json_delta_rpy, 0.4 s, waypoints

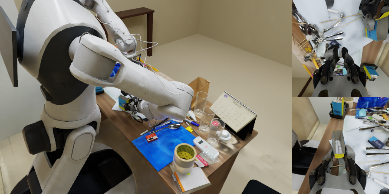R 241 37 57, -16 91 -38, 99 17 0, 28. L 360 93 121, 3 -28 -96, -100 7 -5, 7. Camera -190 -734 784, 48 63 -61, 80 -60 0

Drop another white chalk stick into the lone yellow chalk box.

{"right": {"position": {"x": 0.2, "y": 0.3, "z": 0.0}, "rotation": {"roll": 0.0, "pitch": 0.0, "yaw": -0.1}, "grip": 0.20}, "left": {"position": {"x": -76.0, "y": -32.6, "z": 27.4}, "rotation": {"roll": -8.7, "pitch": 1.8, "yaw": 12.0}, "grip": 0.00}}
